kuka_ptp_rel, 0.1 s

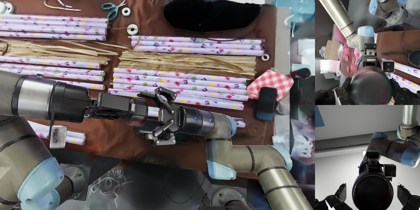R joints 96 -93 135 -121 31 -95, 349 16 460, 0 86 51, -99 -7 11, 87. L joints 48 -104 114 -149 -129 -68, 346 19 462, 0 -86 -52, -14 51 -85, 67. Camera 317 -54 838, 14 7 -99, 11 -99 -5

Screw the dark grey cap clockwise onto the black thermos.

L: PTP_REL {A1 2.66, A2 -1.48, A3 -1.20, A4 4.28, A5 -1.98, A6 2.80}
L: GRIP(26.8)
